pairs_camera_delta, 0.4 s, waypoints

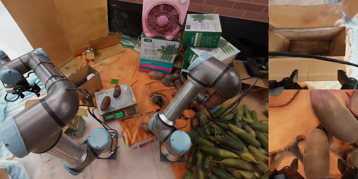R 508 116 1314, -2 54 84, 61 -66 44, 87. L -647 45 895, -1 66 75, -99 9 -9, 88. Camera 1211, 2 -54 -84

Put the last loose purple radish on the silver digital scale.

R: position x=-1 y=+21 z=+32 grip=+1 | L: position x=+0 y=+0 z=+0 rotation rx=-0.1 ry=+0.0 rz=-0.1
